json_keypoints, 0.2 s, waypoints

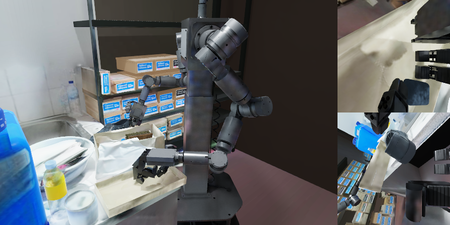R 399 -155 44, 22 98 0, 14 -3 99, 113, tips -60 -33 151, -97 -161 147, -73 -182 144, -6 -90 64. L 255 407 20, 5 -10 -99, 97 24 3, 30, tips -57 88 123, -59 121 117, -36 148 125, -11 105 32. Base. Camera 221 1184 581, -5 -94 -34, -100 5 0
{"right": {"points": [373.1, -272.4, 44.4, 389.5, -153.4, -21.8, 408.6, -157.0, 109.6], "thumb": [-60.2, -33.1, 151.1], "index": [-97.0, -161.4, 147.1], "middle": [-73.1, -182.0, 143.7], "ring": [-5.7, -90.1, 63.8]}, "left": {"points": [248.4, 419.7, 139.5, 279.0, 413.4, 21.0, 230.8, 401.5, 19.6], "thumb": [-57.0, 88.3, 122.8], "index": [-58.8, 120.9, 117.4], "middle": [-36.4, 147.5, 125.5], "ring": [-11.2, 104.8, 31.9]}, "base": [0.0, 0.0, 0.000]}

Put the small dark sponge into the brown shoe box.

{"right": {"points": [373.1, -272.4, 44.4, 389.5, -153.3, -21.9, 408.5, -157.2, 110.1], "thumb": [-60.0, -33.8, 151.0], "index": [-97.2, -161.7, 147.1], "middle": [-73.2, -182.2, 143.6], "ring": [-5.7, -90.1, 63.9]}, "left": {"points": [247.2, 420.1, 141.5, 291.9, 418.6, 23.7, 217.9, 398.5, 20.9], "thumb": [-57.2, 82.2, 128.6], "index": [-62.6, 130.8, 122.6], "middle": [-41.1, 158.6, 128.3], "ring": [-11.1, 104.8, 32.2]}}
